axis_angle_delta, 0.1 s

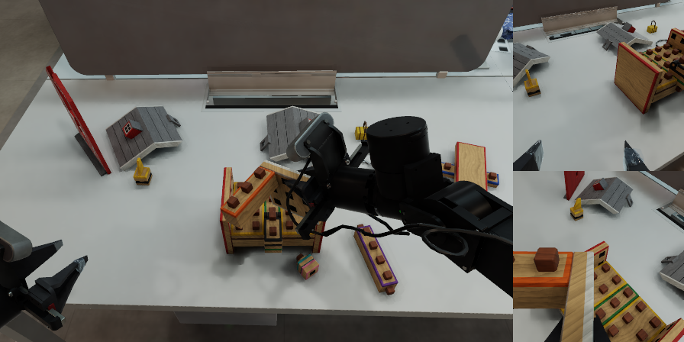R 354 -36 254, 53 70 -48, 81 -59 5, 15. L 247 295 217, 83 -47 -32, -48 -87 2, 51. Camera -1 -1 701, 64 4 -77, 2 -100 -3

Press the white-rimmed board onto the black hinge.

right position: -3.4 -0.1 0.6; rotation: -0.03 -0.98 0.18 8.6; gripper: 0.0
left position: 0.9 -1.4 0.7; rotation: -0.71 0.69 -0.17 10.2; gripper: 4.1
